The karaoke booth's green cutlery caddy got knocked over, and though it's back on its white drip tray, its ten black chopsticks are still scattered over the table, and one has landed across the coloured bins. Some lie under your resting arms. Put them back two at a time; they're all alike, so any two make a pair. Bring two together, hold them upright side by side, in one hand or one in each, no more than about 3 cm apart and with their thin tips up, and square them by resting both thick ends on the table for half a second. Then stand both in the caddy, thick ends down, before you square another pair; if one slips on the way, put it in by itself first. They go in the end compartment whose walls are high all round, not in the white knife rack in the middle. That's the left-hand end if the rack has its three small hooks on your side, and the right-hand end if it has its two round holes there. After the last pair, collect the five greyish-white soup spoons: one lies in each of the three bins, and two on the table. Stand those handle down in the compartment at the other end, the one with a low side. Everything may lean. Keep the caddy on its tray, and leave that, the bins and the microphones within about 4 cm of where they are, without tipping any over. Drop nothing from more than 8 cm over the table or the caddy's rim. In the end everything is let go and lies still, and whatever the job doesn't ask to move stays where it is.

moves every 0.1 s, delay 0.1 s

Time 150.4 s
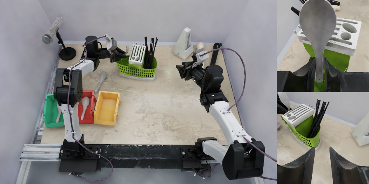C562 R553673383451510587587502549030 L486699418596510525523516404014

L500514495
L500514495
L500513496
L500508497
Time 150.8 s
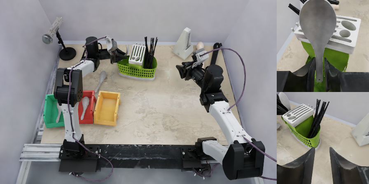C562 R553673383451510587587502549030 L486702417597511523522514403014

hold
L500497500
L500496501
L500497500
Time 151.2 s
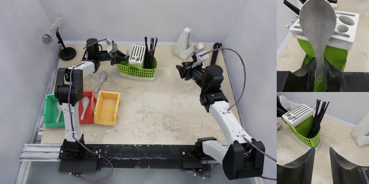C562 R553673383451510587587502549030 L487703416597510522520516403014

L500498500
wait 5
L499498500500500500519
L499499500500500500519
L500499500500500500532
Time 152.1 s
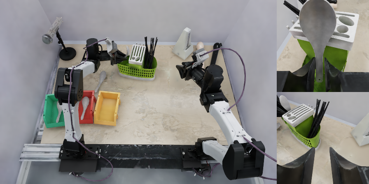C562 R553673383451510587587502549030 L487703416597510522520516403030

L500499500500500500516
L500499500500500500510
hold
L496496497500501500500
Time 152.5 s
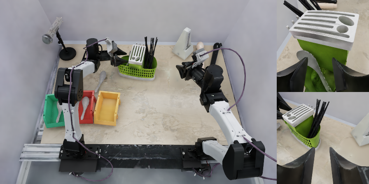C562 R553673383451510587587502549030 L487703416597510522520516403046

L492493494499502500500
L482483491
L471472489
L461466487496496502489
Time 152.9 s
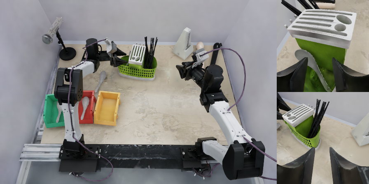C562 R553673383451510587587502549030 L484702415597510520519514403046

L458465484494493504489
L463476478489489507489
L469492472484487509500
L472506469480484511500
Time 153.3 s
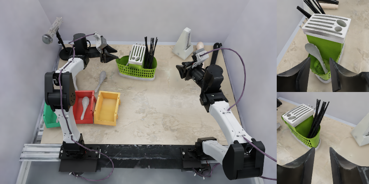C562 R553673383451510587587502549030 L472690411595515528526512404033

L471513468478481513500
L469514468478479514500
L467512467479478514500
L467512467480478514500
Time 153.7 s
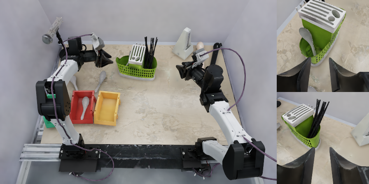C562 R553673383451510587587502549030 L466691402587531539541499409033

L468513467480479514500
L469516467480478514500
L469518467479478513500
L469520466479477513500
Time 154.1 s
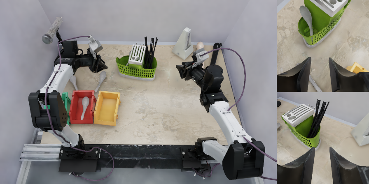C562 R553673383451510587587502549030 L458693391573549548558492419033

L469519466480477513500
L469520466480477513500
L470520466480477513500
L471521466480477513500
